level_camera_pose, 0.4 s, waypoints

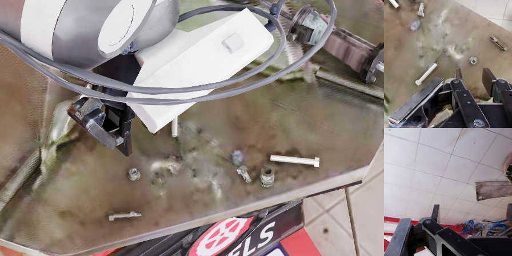R 596 909 27, 25 87 42, -85 -1 52, 88. L -51 748 536, 0 100 -1, -72 -1 -70, 33. Camera 810, 0 81 59, 100 -1 0
R649727257525587542415499552088 L487687384500600499428499430033

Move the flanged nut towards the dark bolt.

L486696381500600500444500417033
